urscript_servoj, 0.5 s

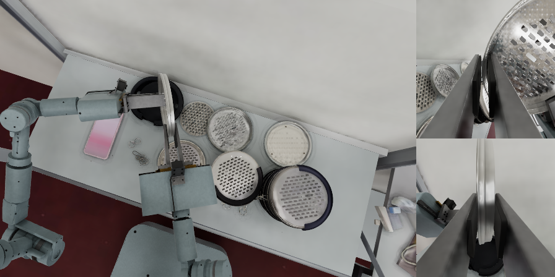R joints 144 -98 -131 -108 -24 36 34, 463 78 284, 89 45 1, 45 -87 -20, 14. L joints -135 -95 92 -115 -67 72 -3, 538 138 227, 41 -91 -9, -44 -28 85, 7. Camera 357 -43 914, 18 5 -98, 31 -95 0
servoj([2.5073, -1.7073, -2.2812, -1.8926, -0.4212, 0.6340, 0.5950]) # right
rq_move(214) # right
servoj([-2.3628, -1.6524, 1.6088, -2.0050, -1.1769, 1.2505, -0.0581]) # left
rq_move(236) # left

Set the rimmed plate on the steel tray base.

servoj([2.5438, -1.6990, -2.3362, -1.8819, -0.4963, 0.6163, 0.5182]) # right
rq_move(255) # right
servoj([-2.3234, -1.6631, 1.5542, -1.9500, -1.3763, 1.1832, 0.1600]) # left
rq_move(255) # left
